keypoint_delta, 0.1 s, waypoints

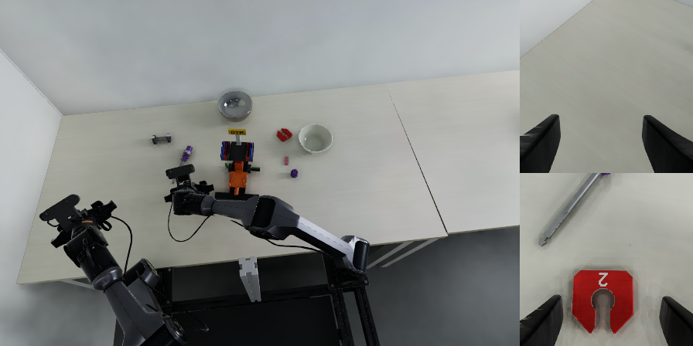R -259 960 449, -15 82 55, 96 0 26, 72. L -490 761 282, -51 66 56, 75 2 66, 63. Camera 998, -1 88 47, 100 1 0

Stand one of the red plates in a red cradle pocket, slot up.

R496514504492499497501500501 L499500499503499501502499503
